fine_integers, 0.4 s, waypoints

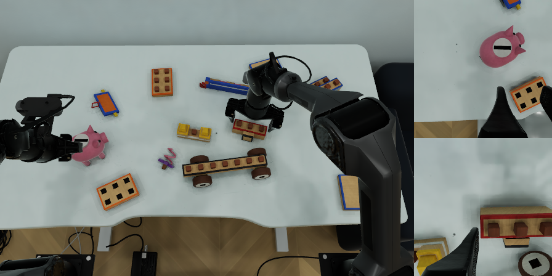R 395 -125 60, 0 0 -100, -27 -96 0, 99. L 259 321 202, 34 0 -94, 0 -100 0, 44. Camera -3 6 854, 40 -1 -92, 0 -100 1
39493,-12498,5959,31096,-4215,65,9864,25886,32141,20184,30925,58,5493,4364

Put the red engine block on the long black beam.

39341,-12562,4702,31187,-4091,-91,9935,25871,32137,20171,30927,60,5464,4386
